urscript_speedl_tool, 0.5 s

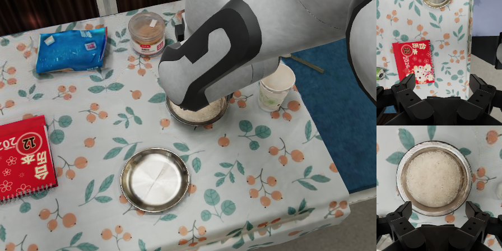R 46 738 478, 0 100 1, 97 -1 24, 85. L -292 505 256, -1 100 -1, 23 -1 -97, 85. Camera 814, 1 87 49, 100 -1 0

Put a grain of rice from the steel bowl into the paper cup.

speedl(in_tool([0.000, -0.001, 0.000, 0.00, 0.00, 0.00]), a=5) # right
rq_move(0) # right
speedl(in_tool([0.000, 0.000, 0.000, 0.00, 0.00, 0.00]), a=5) # left
rq_move(0) # left
